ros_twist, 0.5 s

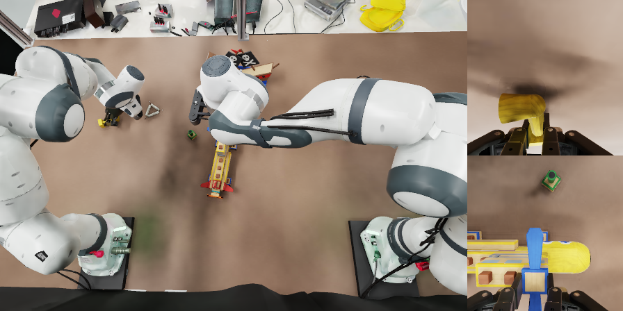R 370 73 163, -1 3 -100, 99 -16 -1, 31. L 479 630 22, -22 68 -70, -95 -31 0, 17. Camera 10 0 946, 31 4 -95, 1 -100 -4

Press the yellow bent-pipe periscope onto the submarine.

right_twist: {linear: {x: 0.004, y: 0.005, z: 0.036}, angular: {x: 0.04, y: 0.00, z: 0.00}}
right_gripper: {position: 0.000}
left_twist: {linear: {x: 0.006, y: -0.024, z: 0.072}, angular: {x: -0.04, y: -0.01, z: -0.01}}
left_gripper: {position: 0.000}
